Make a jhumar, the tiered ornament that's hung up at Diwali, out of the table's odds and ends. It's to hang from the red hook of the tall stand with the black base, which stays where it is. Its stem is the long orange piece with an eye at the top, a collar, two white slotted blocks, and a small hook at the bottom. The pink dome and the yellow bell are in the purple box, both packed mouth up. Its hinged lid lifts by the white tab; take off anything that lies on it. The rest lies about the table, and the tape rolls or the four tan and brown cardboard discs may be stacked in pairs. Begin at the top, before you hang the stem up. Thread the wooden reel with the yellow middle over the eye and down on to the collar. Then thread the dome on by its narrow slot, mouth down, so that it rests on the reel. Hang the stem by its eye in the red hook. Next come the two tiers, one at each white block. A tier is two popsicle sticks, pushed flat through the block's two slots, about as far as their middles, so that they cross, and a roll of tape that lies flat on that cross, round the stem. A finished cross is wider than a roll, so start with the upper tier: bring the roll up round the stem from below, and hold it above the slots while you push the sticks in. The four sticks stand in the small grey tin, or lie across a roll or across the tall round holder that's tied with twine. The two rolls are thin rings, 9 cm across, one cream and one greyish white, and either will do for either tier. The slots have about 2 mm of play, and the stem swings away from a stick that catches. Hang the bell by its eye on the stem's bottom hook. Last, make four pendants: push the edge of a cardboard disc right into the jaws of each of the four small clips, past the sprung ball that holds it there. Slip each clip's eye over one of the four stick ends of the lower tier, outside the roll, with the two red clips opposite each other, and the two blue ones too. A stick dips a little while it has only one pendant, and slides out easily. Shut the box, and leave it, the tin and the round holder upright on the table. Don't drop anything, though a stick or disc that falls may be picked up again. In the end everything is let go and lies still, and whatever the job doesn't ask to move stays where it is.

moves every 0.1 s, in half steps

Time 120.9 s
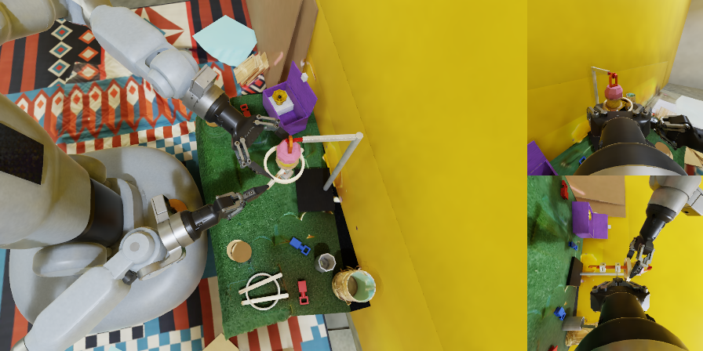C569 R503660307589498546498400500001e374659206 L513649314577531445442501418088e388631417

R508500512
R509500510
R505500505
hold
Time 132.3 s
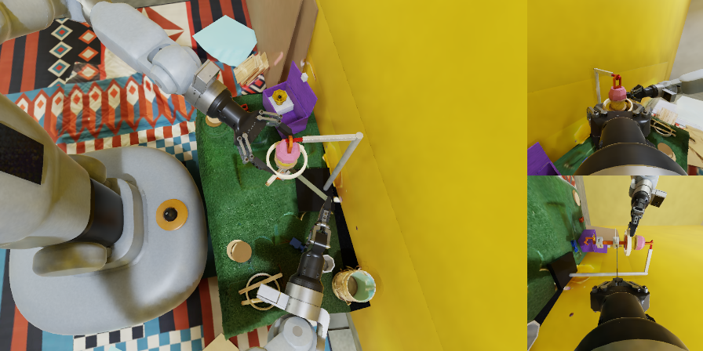C569 R536658301532498595501400498001e446619184 L515647316578531445442501419088e388630418

R497494504e509484497
R495492503
R497492504
R497496506
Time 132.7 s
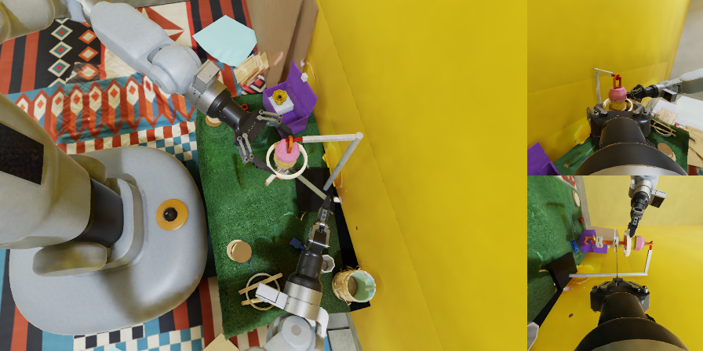C569 R536658301531499595501400498001e447617183 L515647316578531445442501419088e388630418

R495500507
R493500507
R492500509
R495500507e506492501
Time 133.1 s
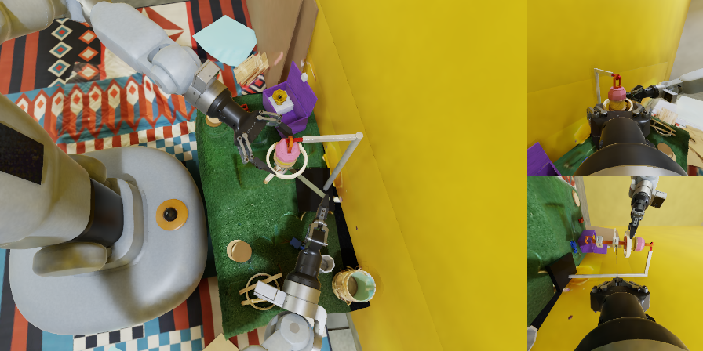C569 R535658302532498595501400498001e447617183 L515647316578531445442501419088e388630418

R495500503e508490501
hold
hold
hold
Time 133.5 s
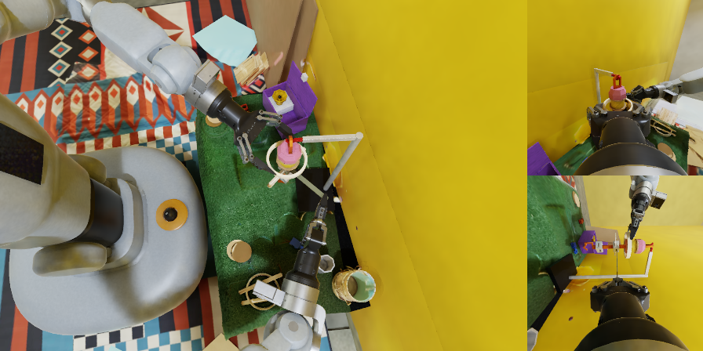C569 R534658302531499595501400498001e447616183 L515647316578531445442501419088e388630418

hold
hold
hold
R500500500504500503500 L502500498
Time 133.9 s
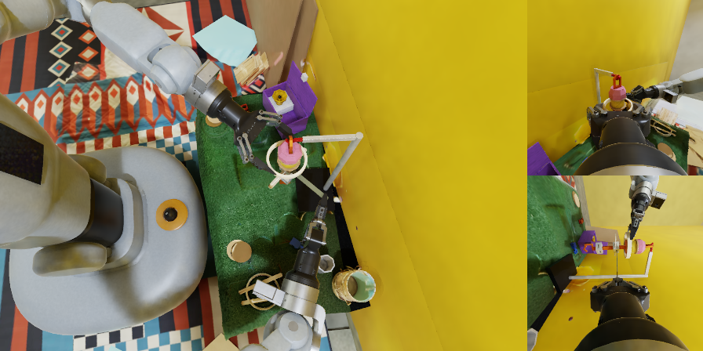C569 R534658302531498595502400498001e447616183 L515647317578531445442501419088e388630418

R500502500505500505500 L507500495
R497502506 L505500495
R492500511 L503500496
R485498516
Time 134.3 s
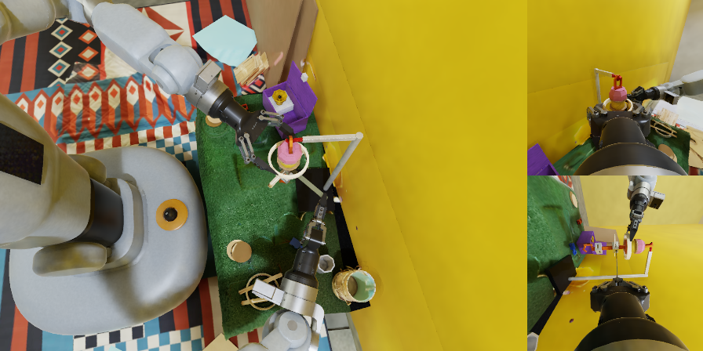C569 R534658303532497595503400496001e447616183 L515647316578531445442501418088e388630417

R481498519
R474498522498500498500
R472498524496500497500
R469498525
